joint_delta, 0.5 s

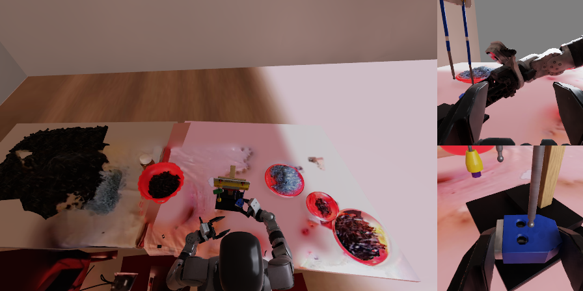R joints -35 -20 21 42 22 -10 42, 359 -37 45, 54 80 -27, 83 -56 -1, 49. L joints -5 30 -25 15 -39 -42 -56, 224 38 111, 37 -89 25, -92 -40 -6, 57. Camera -116 58 1077, 65 3 -76, 6 -100 1

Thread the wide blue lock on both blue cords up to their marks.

R496498493499499501497488 L500500500500500500500501
